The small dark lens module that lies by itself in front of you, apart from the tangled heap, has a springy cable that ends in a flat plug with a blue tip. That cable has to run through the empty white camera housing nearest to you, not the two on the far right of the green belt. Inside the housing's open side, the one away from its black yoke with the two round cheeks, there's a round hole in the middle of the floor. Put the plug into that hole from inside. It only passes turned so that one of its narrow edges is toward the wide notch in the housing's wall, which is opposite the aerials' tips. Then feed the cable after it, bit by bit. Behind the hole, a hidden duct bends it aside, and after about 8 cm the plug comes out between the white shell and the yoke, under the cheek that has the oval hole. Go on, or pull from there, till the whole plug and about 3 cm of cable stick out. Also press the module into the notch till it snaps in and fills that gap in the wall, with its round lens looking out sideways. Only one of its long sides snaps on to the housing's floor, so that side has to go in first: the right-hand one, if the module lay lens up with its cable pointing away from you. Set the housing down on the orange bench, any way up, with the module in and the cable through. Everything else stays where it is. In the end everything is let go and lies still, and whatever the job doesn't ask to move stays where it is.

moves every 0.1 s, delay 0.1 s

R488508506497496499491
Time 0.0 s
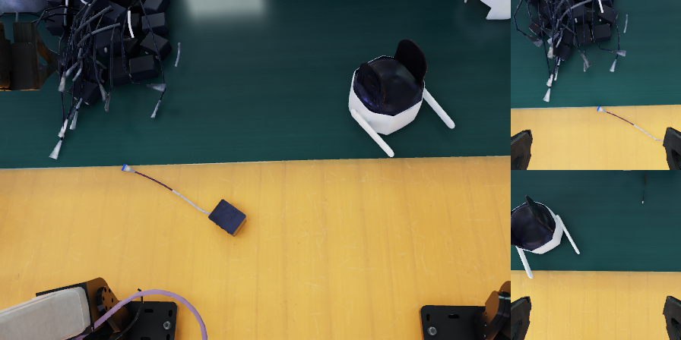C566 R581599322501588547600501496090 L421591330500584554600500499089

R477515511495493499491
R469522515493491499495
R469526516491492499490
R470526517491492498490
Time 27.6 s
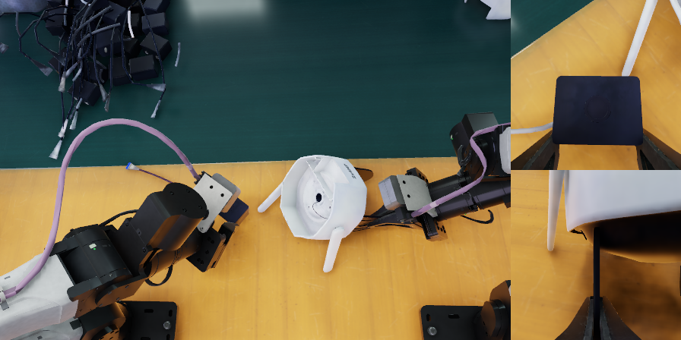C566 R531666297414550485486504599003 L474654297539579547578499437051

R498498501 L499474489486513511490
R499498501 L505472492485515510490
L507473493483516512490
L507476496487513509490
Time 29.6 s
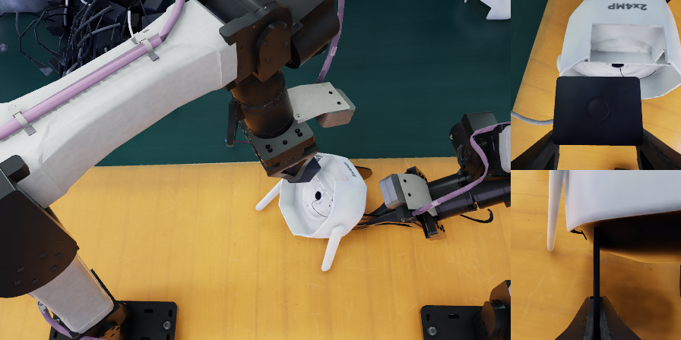C566 R530666297413548485485504599003 L501627307517597484542478412051

L504497489491505504490
L501498489492504504490
L499498490493503503490
L496497490494502503490
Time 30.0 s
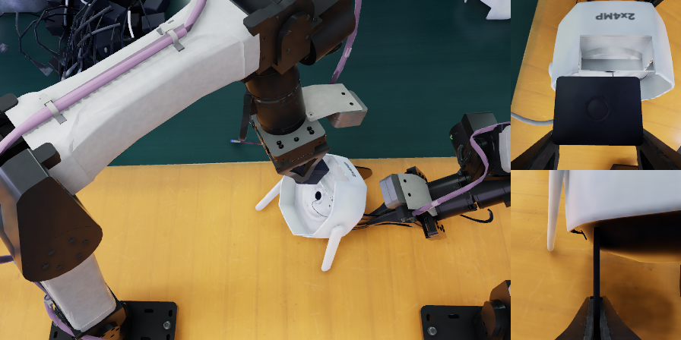C566 R530666297413548485485504599003 L503628307515597480540476411051

L496497492495502502490
L496497492496501502490
L496498493496501502490
L497498494496501502490
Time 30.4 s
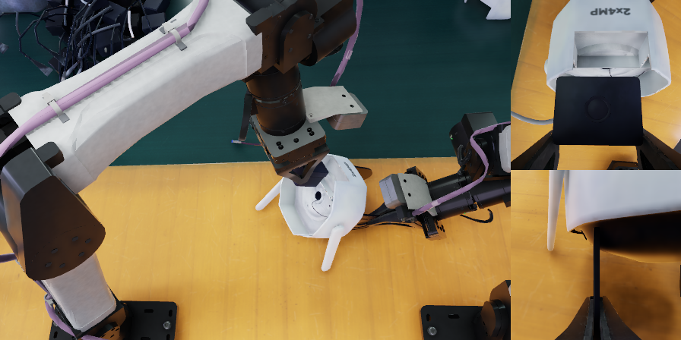C566 R530666297413548485485504599003 L503627306514597478539475412051

L498499496497501501490
L499500497
L499500498
hold
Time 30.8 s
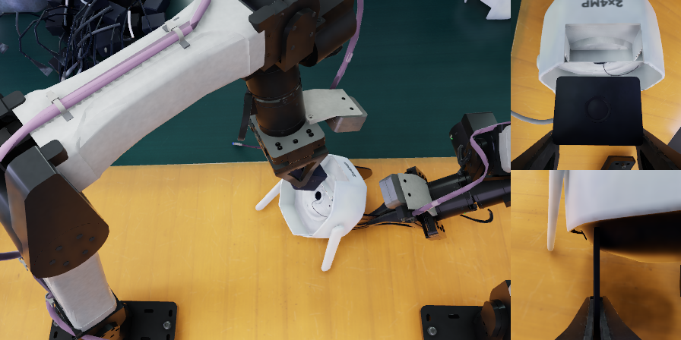C566 R530666297413548485485504599003 L502627305513596476539473412051

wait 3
R500502500
R500503500
R500504500500500501498
R500504501
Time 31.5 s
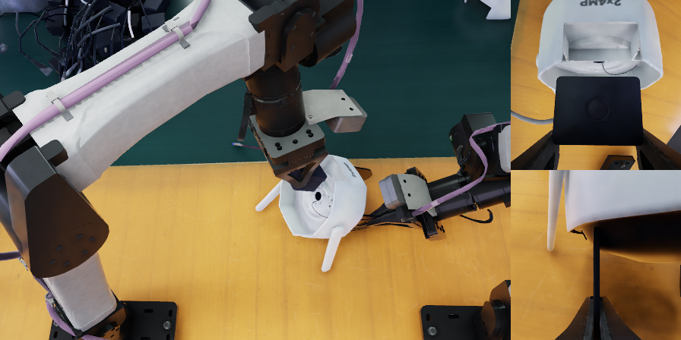C566 R530666297413548485485505599003 L502627305513596475539472412051

R500504501
R500503502503500502498
R500504502
R500504502
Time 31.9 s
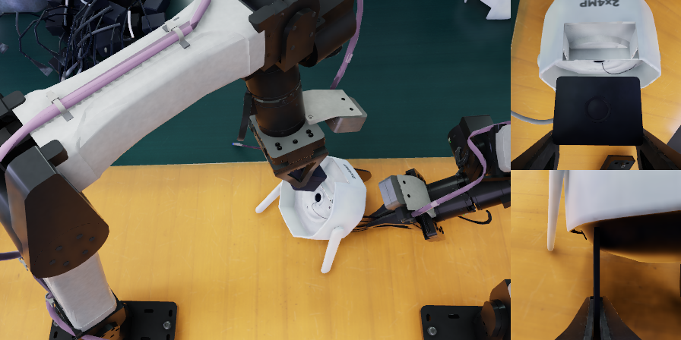C566 R530667297413546484485505599003 L502627305513596475539472412051

R501504501
R501504501
R501504501
R501504501
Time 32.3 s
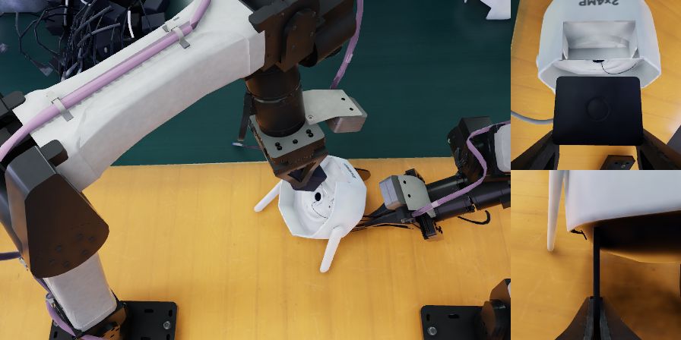C566 R530667297412545485485505599003 L502627305513596475539472412051

R501504501
R502503500
R502503500
R502503499
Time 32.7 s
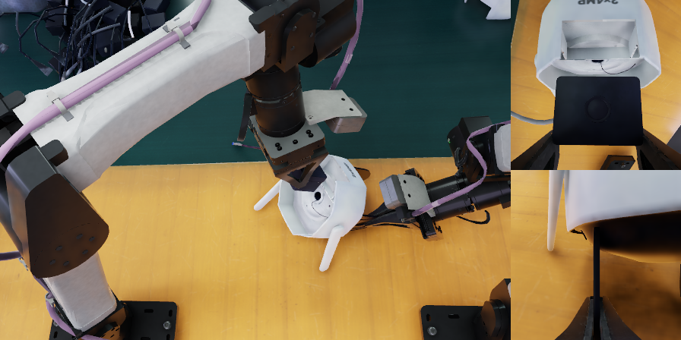C566 R530667297412545486486504599003 L502627305513596475539472412051

R501503498
R501503498
R501503498
R501503498
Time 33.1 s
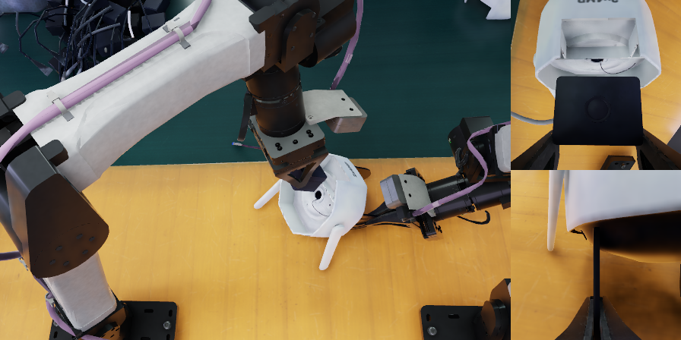C566 R529667297412545486486503599003 L502627305513596475539472412051

R500500500500500500498
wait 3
L502500500501500503490
L504500500501501506490
L506501500502501509490
L506502502502501511490
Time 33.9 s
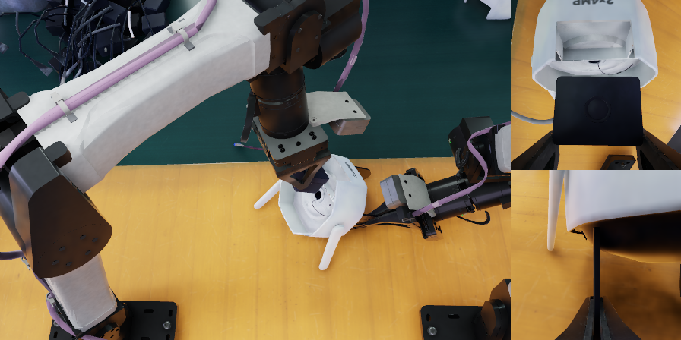C566 R529667297412544486486503599003 L504627304510597476537474411051

L504505502501499509490
L503507503500498507490
L502507503500498505490
L505508504501498504490
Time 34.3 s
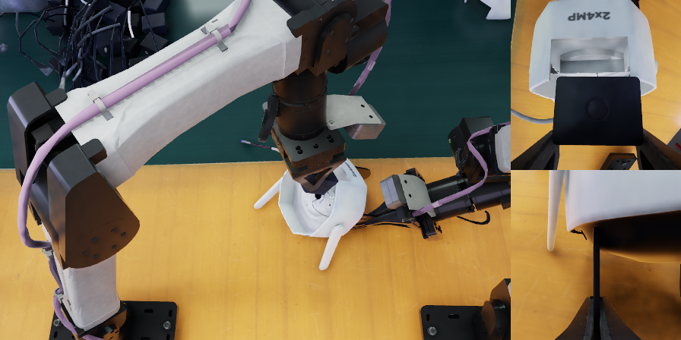C566 R529667297412544486486503599003 L506628304505597476537476410051

L509510504501498503490
L512512505501498502490
L515515506
L518518506
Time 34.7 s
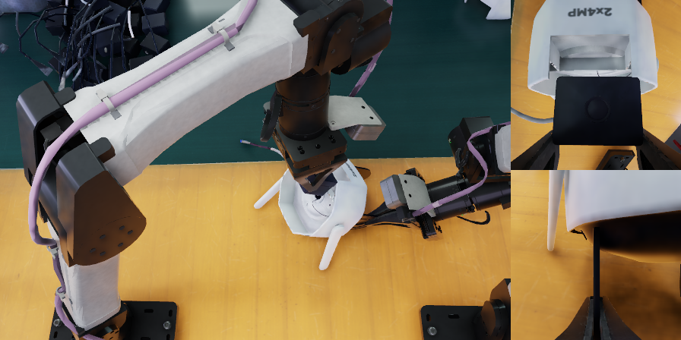C566 R529667297412544486486503599003 L506628304502597475539476411051

L519519507
L522521508
L523521509503499498490
L526521510503499497490
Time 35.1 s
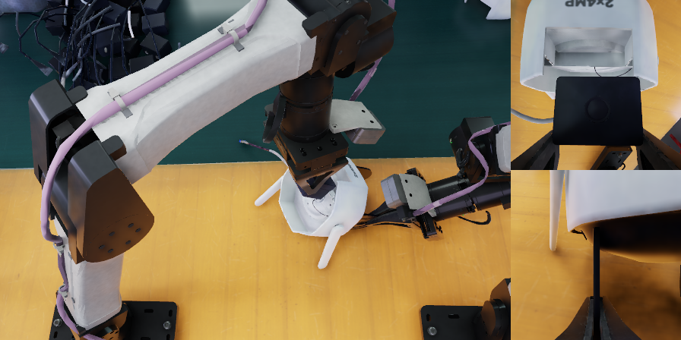C566 R530667297411544487487504599003 L506629303499596473539476411051

L528523511504499496490
L530524511504499496490
L529522511504499495490
L518511507502498497490
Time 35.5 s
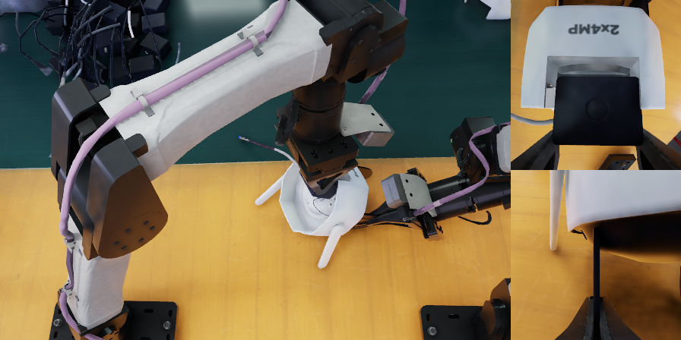C566 R530667298411544487487504599003 L510635304498597475538477410051

L514503508503497495490
L513501508502497495490
L513501508502497495490
L513501508502497495490
L512501507502498496490
